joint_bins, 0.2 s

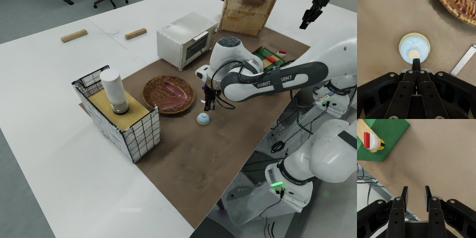R joints -2 -30 -6 -136 23 101 -42, 380 -318 252, -2 42 -91, 51 -77 -37, 28. L joints 3 -9 5 -139 0 130 -32, 460 465 86, 0 0 -100, 67 -74 0, 0. Camera 241 956 716, 35 -45 -82, -73 -68 6

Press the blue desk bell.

128 128 128 128 128 128 128 82 128 130 128 126 128 131 128 1
